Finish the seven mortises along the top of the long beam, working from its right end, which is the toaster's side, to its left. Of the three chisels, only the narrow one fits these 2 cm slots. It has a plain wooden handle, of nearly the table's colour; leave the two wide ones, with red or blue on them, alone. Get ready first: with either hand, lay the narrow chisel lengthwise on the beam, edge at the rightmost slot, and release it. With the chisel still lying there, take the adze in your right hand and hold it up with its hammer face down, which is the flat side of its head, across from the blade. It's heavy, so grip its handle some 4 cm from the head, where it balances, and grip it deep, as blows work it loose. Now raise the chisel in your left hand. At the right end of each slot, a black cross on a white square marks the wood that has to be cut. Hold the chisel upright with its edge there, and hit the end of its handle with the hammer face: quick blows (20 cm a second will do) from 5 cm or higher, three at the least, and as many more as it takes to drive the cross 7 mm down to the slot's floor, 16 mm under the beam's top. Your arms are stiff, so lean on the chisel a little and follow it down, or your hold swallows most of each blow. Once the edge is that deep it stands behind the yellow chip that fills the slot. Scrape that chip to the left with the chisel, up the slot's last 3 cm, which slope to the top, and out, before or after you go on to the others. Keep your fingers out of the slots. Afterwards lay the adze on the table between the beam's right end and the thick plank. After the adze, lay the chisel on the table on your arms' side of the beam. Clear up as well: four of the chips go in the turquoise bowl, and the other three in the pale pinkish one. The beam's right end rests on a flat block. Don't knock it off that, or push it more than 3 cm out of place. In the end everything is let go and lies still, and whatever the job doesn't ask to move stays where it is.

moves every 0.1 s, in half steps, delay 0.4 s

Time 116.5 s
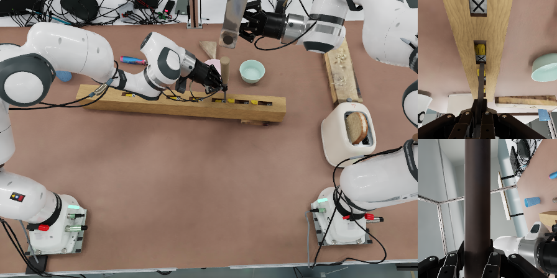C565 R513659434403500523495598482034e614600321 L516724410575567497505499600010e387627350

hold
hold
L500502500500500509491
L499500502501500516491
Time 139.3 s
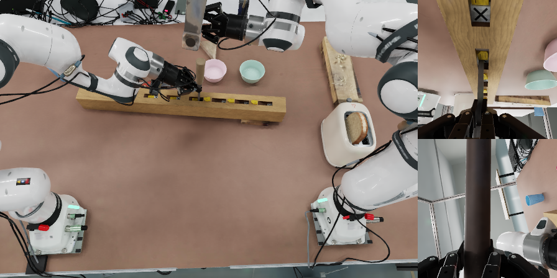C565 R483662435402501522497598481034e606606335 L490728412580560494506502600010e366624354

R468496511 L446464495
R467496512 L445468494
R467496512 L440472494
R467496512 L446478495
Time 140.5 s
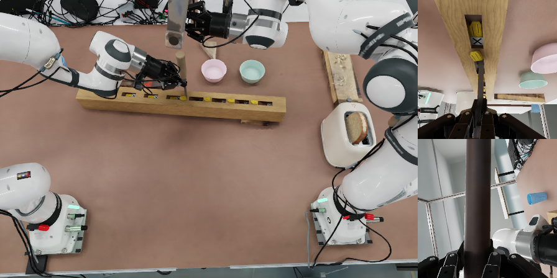C565 R470662436402502521498598480034e601610341 L476724415581558494507501600010e358619349

R481498511504504502490 L452506498505498521491
R485498508 L459506502504498518491
R487498507 L472508502503498513491
R490498506 L483506498500498509491
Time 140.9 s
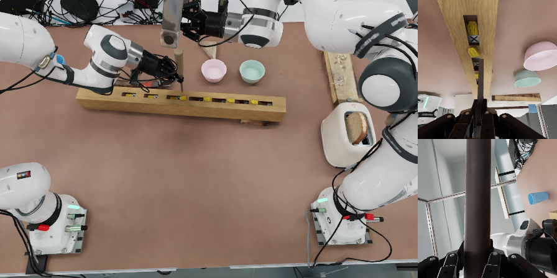C565 R466662437402502521497598480034e599612343 L472719416578563498506496600010e359614343

R491500504 L490508497498498508491
R493500505 L492508498498498508491
R491500504 L496510500497498505491
R491500504 L497510501
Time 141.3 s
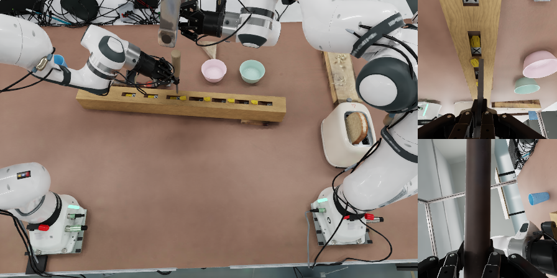C565 R465662437402502522497598480034e598613343 L468722416575566499506496600010e360612341

R493500505 L496506503
R494500504 L497502505
R496500504 L498498508
R496500504 L500496509
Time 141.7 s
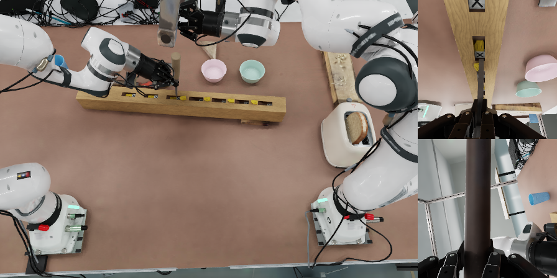C565 R464662437402502522497598480034e598613344 L468724414574567498505497600010e360612341

R497498505 L500496509
R500498504 L500496509
L501494507
L501494507
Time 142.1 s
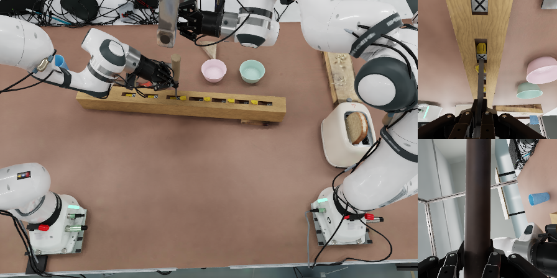C565 R464662437402502522497598481034e598613344 L467725414574568498505498600010e360612341

L502494505
L501496503
hold
hold
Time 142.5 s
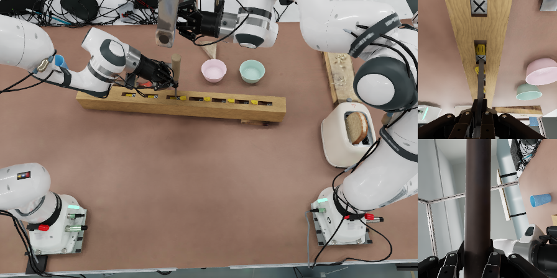C565 R463662438403501523496598481034e598614344 L467725414573569498505498600010e360613341

hold
L503498499497502492491
L504498497497502483491
L504498497497502483491
L505496498497502483491
L508494497498500486491
L513490497500500487491
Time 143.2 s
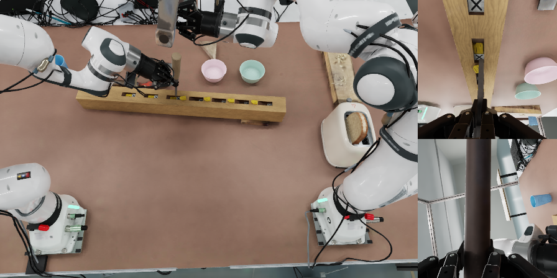C565 R463662438403501523496598481034e598614344 L467724415573568498504498600010e360613341

L513488497499500488491
L513488497501500489491
L509490500500500491491
L504494500501500494491
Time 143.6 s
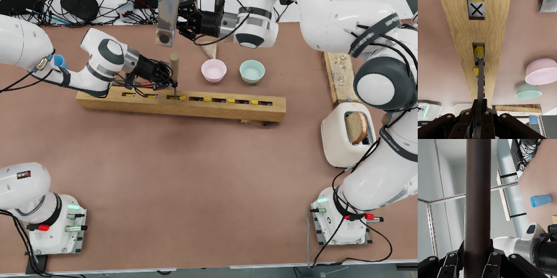C565 R464662438403501523496598481034e598614344 L466725415575567497505499600010e359614343

hold
hold
hold
hold
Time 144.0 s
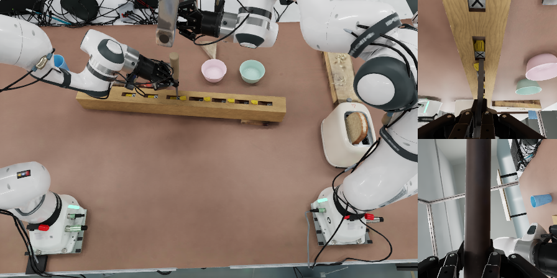C565 R463662438403501523496598481034e598614344 L468724415577564497505499600010e358614343

hold
hold
L501508498498500499491
L501516498
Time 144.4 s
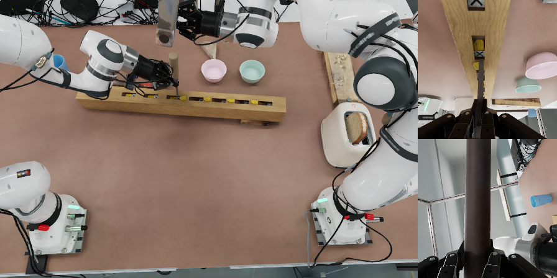C565 R464662438403501523496598481034e598614344 L468724415578563497505499600010e357614344

L500522496
L500528496496500500491
L500530496
L498530499
L499526502
L498528504499500502491
L498530504
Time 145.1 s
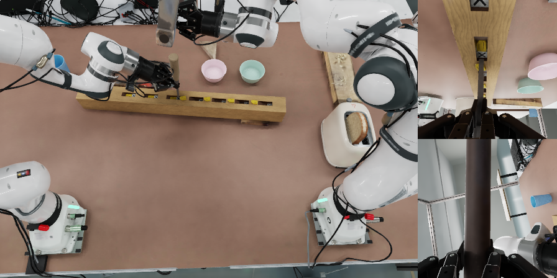C565 R464662438403501523496598481034e598614344 L469726414579562496505500600010e357615345

L497536501
L497536501
L496536498
L496536498
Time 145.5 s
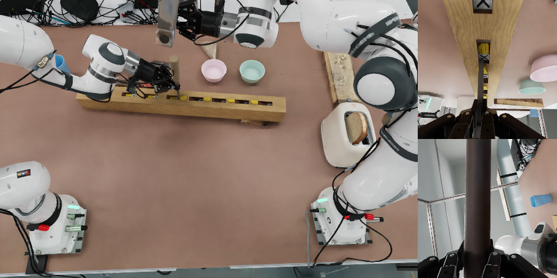C565 R464662438403501523496598481034e598614344 L469727413579561495505502600010e356617347

L496536498
L496536498
L496536498
L496536498
L496536498
L496536498
R503500499 L496536498
R508500497 L496536498
R506530496517500497490 L496536498
R506558496532500494490 L496536498
R504584497545500491490 L496536498
R499602502550500490490 L496536498
R496610507550500490490 L496536498
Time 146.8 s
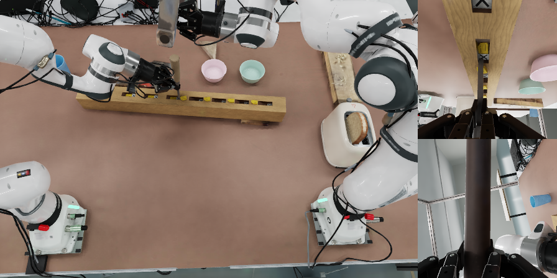C565 R464662438403501523497598482034e598613344 L469727413580560495505502600010e356617347

R492610512552500490490 L496536498
R488532510520500497490 L496536498
R487472507489500499490 L496534498
R488434505467500499490 L497532496
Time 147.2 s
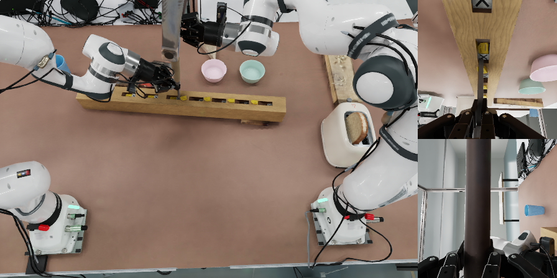C565 R466672436403501523502600505034e598614346 L469727413580560495505502600010e356617347

R487394503453498503490 L496532496
R486408497447496507490 L496532496
R486440493445496508490 L496532496
R488512494478496500490 L496532496
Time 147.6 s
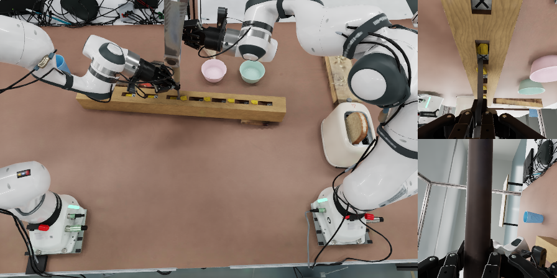C565 R466675438403497524501599514034e598616348 L469728414580560495505502600010e356617348

R489572499509496491490 L496532496
R492614503532498485490 L496532496
R491628504544498484490 L496532496
R489626508550498485490 L496532496
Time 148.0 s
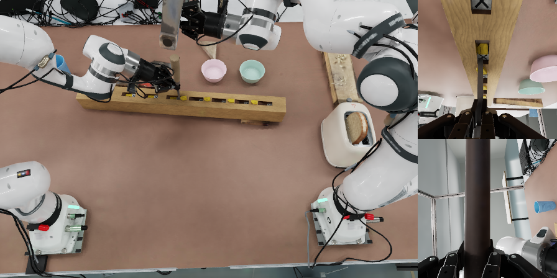C565 R466660438403497524495599490034e599612343 L469728414580560495505502600010e356617348

R488616510551498488490 L496532496
R487532509520500497490 L496532496
R487472507490500497490 L497530496
R488438505467500499490 L496528496
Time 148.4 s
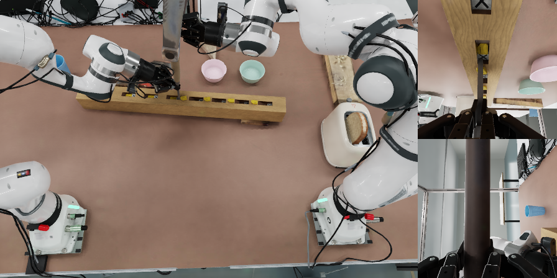C565 R466673436403500524502600505034e598614345 L469728414580560495505502600010e356618348

R487404504453500503490 L496528496
R486424497447498507490 L496528496
R486460493445496508490 L496528496
R488526494478496500490 L496528496
